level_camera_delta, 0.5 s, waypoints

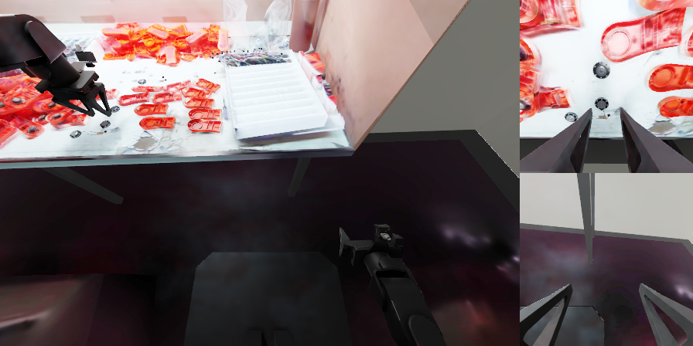R 285 520 105, 7 55 83, 99 -14 1, 99. L -427 313 370, -1 100 1, 100 1 0, 42. Base. Camera 353, -1 87 50, 100 1 0

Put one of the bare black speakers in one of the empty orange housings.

R500500500499499499500 L497506497500500500501 B500500500
